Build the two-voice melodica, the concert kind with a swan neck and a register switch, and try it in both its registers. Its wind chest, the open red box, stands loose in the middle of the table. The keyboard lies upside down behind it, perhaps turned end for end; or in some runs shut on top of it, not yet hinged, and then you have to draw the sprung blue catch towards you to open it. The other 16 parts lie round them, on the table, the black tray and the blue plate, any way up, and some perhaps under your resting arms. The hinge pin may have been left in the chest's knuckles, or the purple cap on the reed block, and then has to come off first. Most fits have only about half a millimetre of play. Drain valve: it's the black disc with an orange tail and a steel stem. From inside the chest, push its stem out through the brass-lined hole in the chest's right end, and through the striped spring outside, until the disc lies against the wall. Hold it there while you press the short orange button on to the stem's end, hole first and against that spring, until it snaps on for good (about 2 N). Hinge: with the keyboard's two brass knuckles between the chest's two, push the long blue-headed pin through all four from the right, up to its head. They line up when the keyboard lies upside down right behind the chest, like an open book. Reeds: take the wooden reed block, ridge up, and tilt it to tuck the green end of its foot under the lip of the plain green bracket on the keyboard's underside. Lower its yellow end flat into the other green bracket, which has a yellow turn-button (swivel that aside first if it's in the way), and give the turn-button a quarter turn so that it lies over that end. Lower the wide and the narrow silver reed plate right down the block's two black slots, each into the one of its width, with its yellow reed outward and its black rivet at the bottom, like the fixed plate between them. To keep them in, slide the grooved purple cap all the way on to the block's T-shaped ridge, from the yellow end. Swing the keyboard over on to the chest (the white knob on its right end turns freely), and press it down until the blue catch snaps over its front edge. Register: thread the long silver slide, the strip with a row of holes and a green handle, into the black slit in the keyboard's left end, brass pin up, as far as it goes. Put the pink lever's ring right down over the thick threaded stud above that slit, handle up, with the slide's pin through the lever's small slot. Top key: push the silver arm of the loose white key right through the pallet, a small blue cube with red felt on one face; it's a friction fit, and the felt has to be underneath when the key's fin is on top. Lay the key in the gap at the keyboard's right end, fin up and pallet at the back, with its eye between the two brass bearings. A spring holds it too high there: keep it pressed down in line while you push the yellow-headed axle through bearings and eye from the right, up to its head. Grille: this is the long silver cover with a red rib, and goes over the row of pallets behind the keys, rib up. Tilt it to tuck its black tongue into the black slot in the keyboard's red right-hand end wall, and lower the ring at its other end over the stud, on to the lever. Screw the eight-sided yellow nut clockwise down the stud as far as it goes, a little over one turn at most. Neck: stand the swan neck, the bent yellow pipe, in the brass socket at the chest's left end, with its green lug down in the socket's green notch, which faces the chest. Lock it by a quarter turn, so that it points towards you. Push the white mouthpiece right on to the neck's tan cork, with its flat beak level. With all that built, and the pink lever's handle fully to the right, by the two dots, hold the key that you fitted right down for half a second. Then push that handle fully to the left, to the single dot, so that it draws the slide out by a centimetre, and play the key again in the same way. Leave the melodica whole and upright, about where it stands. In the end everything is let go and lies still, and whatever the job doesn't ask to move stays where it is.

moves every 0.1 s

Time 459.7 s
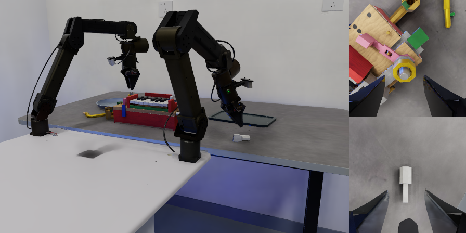C515 R554577510538592505509502400044 L451561596501600500460500592048

R501497501
R502497501
R505507502 L502505501
R507517502 L502510501501499500500
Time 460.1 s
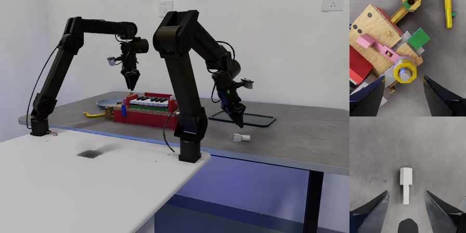C515 R555579510538592505508502400044 L451562595501600500460500591048

R506513503 L502508501
R506510504501500498500 L503508502
R507511504 L502508503
R506511502 L502507503
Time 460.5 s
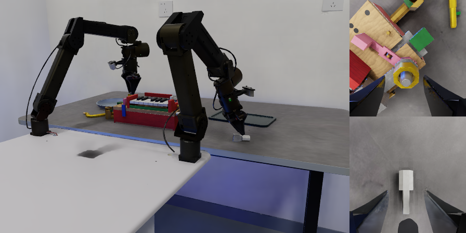C515 R556585510538592504508501400044 L451565595501600500459500591048

R506509503 L501506503
R506507503 L501506503
R505506502 L501506502
R503502502 L500504502
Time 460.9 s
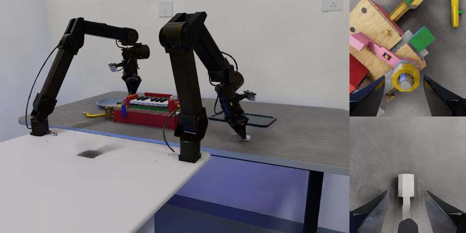C515 R557588510538592504508501400044 L452568596501600500459500591048

R503503502 L500504502
R504504502 L500504502
R504506502 L500504502
R503504502 L500504502
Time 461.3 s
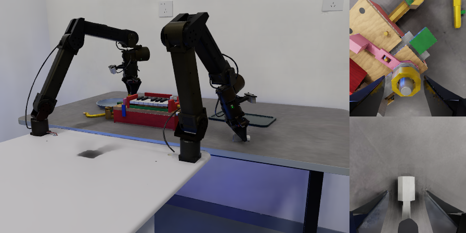C515 R558590511538592504508501400044 L452570595501600500459501591048

R502502502 L501501503
R502499502 L501499502
R502499501 L500499502
R501499501 L500499502
R501499501 L500499502
L500499502
R501498501 L500499502
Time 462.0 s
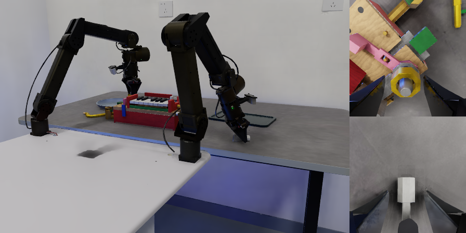C515 R558591511539592505508502400044 L452570596501600500459500591048

R501498502
R501499501
hold
hold
R501498501
R501498501
R501499501
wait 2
R501499501500500499495 L500500500500499500495
R501499501500500499495 L500500500500499500495
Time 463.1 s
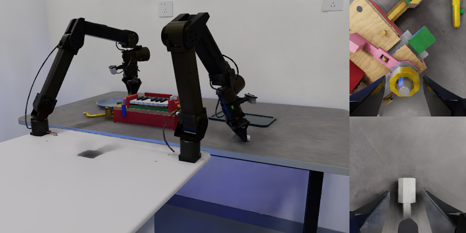C515 R559591511539592505508502400041 L452570596501600501459500591045

R501499500500500499494 L500500500500500500494
R501499500500500499494 L500500500500500500494
R501499500500500499494 L500500500500500500494
R501499500500500499494 L500500500500500500494
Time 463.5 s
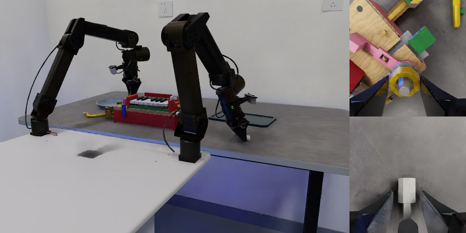C515 R559591511539592505508502400033 L452570596501600501458500591037

R501499500500500499494 L500500500500500500494
R501499500500500499494 L500500500500500500494
R501499500500500499494 L500500500500500500494
R501500500499500499494 L500500500500500500495
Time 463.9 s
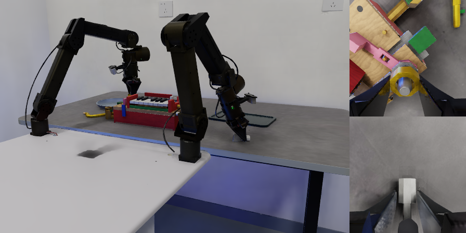C515 R559590511540592505508502400024 L452570596501600501458500591034

R501500500499500500494 L500500500500500500495
R500499499500500500494 L500500500500500500507
R500499499500500500494
R500500499500500500494
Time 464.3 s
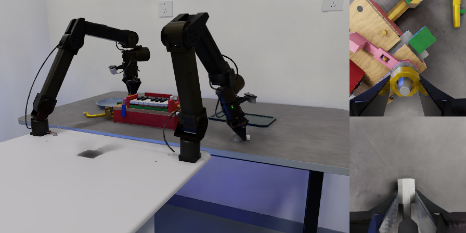C515 R559590511540591505509502400020 L452570596501600501458500591034

R500501499499500500495
R500501500500500500495
R500500499500500500507
hold
hold
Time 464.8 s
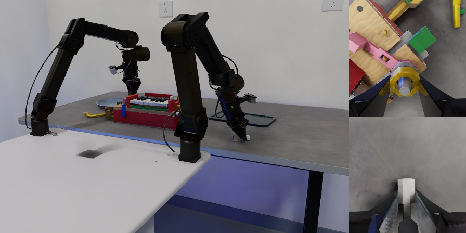C515 R559590511540591506509502400020 L452570596501600501458500591034

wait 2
L500502500
L500504500
L500504500
L500504500
L500503500
